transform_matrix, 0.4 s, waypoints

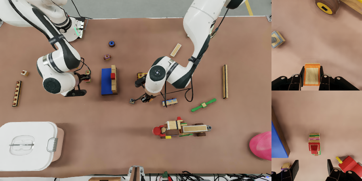R 420 -335 110, -54 -3 -84, 7 -100 -1, 63. L 559 101 55, 1 -2 -100, -56 83 -2, 32. Camera 830 28 933, -35 -2 -94, 0 100 -2
right matrix: 0.841 0.069 -0.537 0.420 0.065 -0.998 -0.027 -0.335 -0.537 -0.013 -0.843 0.110; gripper: 0.063
left matrix: -0.826 -0.564 0.009 0.559 -0.564 0.825 -0.017 0.101 0.002 -0.020 -1.000 0.055; gripper: 0.032

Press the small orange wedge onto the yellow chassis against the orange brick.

right matrix: 0.841 0.069 -0.537 0.420 0.066 -0.998 -0.025 -0.335 -0.537 -0.014 -0.843 0.110; gripper: 0.064
left matrix: -0.610 -0.792 -0.002 0.504 -0.792 0.610 -0.013 0.113 0.011 -0.006 -1.000 0.112; gripper: 0.000
